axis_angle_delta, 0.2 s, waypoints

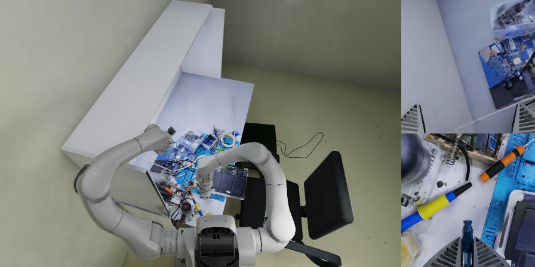R 329 33 55, -2 -1 -100, 100 -8 -2, 12. L 521 285 392, 51 26 -82, -53 -66 -53, 119. Camera -142 31 1435, 57 1 -82, -2 -100 -3

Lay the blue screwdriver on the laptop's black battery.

right position: 1.0 -0.2 1.2; rotation: 0.12 -0.99 0.08 0.8; gripper: 0.6
left position: 0.0 0.0 0.0; rotation: -0.47 0.83 -0.30 0.1; gripper: 11.9
